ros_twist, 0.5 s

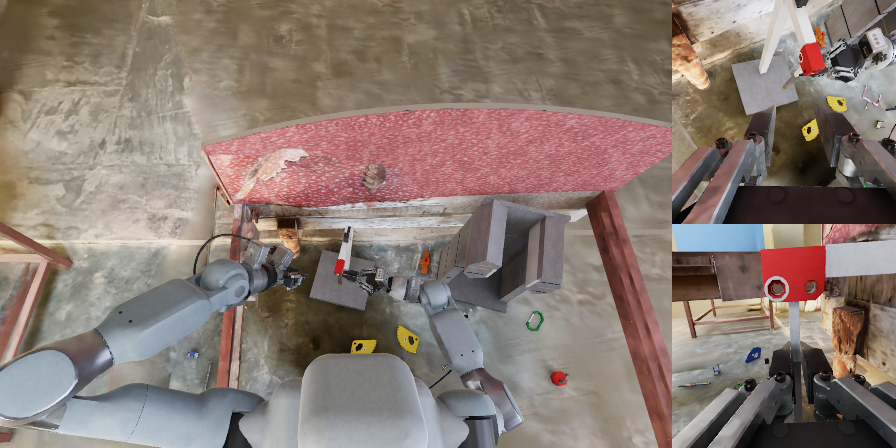R 415 4 337, 25 97 0, 97 -25 0, 8. L 369 120 500, 30 -47 -83, -52 -81 27, 33. Camera 53 30 1549, 40 -1 -91, -1 -100 0

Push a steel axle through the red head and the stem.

right_twist: {linear: {x: 0.000, y: 0.000, z: 0.000}, angular: {x: 0.00, y: 0.00, z: 0.00}}
right_gripper: {position: 0.000}
left_twist: {linear: {x: -0.008, y: 0.118, z: 0.024}, angular: {x: 0.07, y: -0.04, z: 0.13}}
left_gripper: {position: 0.028}
